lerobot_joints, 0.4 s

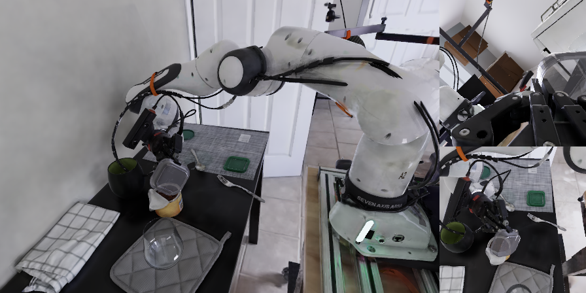R joints -26 78 17 -52 32 44 85, 484 22 156, -72 69 10, 42 55 -72, 3. Camera 184 503 559, 28 -79 -54, -95 -31 -4
{"j1.pos": -26.2, "j2.pos": 77.5, "j3.pos": 17.1, "j4.pos": -51.9, "j5.pos": 31.5, "j6.pos": 44.1, "j7.pos": 85.1, "grip.pos": 4}

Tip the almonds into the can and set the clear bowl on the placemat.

{"j1.pos": -26.5, "j2.pos": 78.3, "j3.pos": 17.2, "j4.pos": -50.6, "j5.pos": 33.6, "j6.pos": 43.8, "j7.pos": 86.4, "grip.pos": 0}
